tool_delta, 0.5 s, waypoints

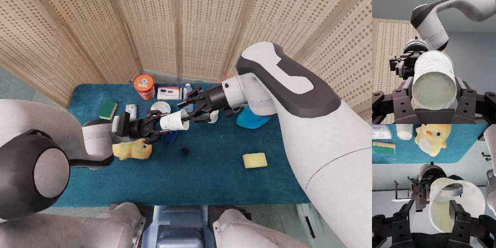R -3 508 254, -88 44 -17, 15 -7 -99, 46. L -65 542 220, 91 -42 2, 2 -1 -100, 52. Camera 871, 1 93 37, 100 -1 0

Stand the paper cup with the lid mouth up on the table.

R500498500500500499455 L500500499500500500461
